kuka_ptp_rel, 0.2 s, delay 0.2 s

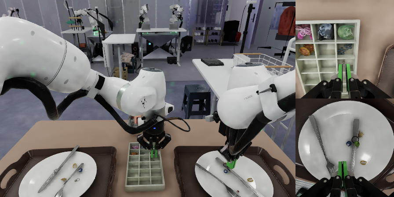R joints 1 -17 18 -147 4 128 -10, 389 -280 85, 0 0 -100, 44 -90 0, 4. L joints -24 24 -19 -104 7 127 -47, 484 -18 46, 0 0 -100, 3 -100 0, 10. Camera -99 -4 572, 90 1 -44, 1 -100 -1

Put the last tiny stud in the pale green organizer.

R: PTP_REL {A1 0.51, A2 4.33, A3 2.63, A4 4.38, A5 -0.66, A6 -0.13, A7 7.44}
R: GRIP(0.2)
L: PTP_REL {A1 2.72, A2 -7.37, A3 -0.06, A4 -8.45, A5 -2.71, A6 1.18, A7 5.40}
L: GRIP(11.5)
